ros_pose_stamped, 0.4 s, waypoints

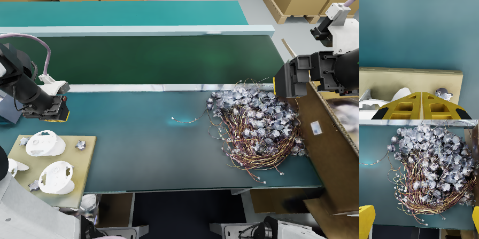R 281 -259 306, 46 3 -89, 3 -100 -2, 94. L 345 376 101, 6 0 -100, 1 -100 0, 0. Camera 59 6 551, 52 -2 -85, -3 -100 1
right_pose: {position: {x: 0.2813, y: -0.2589, z: 0.3056}, orientation: {x: -0.971, y: -0.012, z: -0.239, w: 0.011}}
right_gripper: {position: 0.0940}
left_pose: {position: {x: 0.3452, y: 0.3761, z: 0.1011}, orientation: {x: 1.000, y: 0.004, z: 0.030, w: 0.001}}
left_gripper: {position: 0.0000}

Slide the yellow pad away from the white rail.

right_pose: {position: {x: 0.2813, y: -0.2589, z: 0.3058}, orientation: {x: -0.971, y: -0.012, z: -0.239, w: 0.011}}
left_pose: {position: {x: 0.3543, y: 0.3695, z: 0.0483}, orientation: {x: 1.000, y: -0.020, z: -0.012, w: -0.001}}
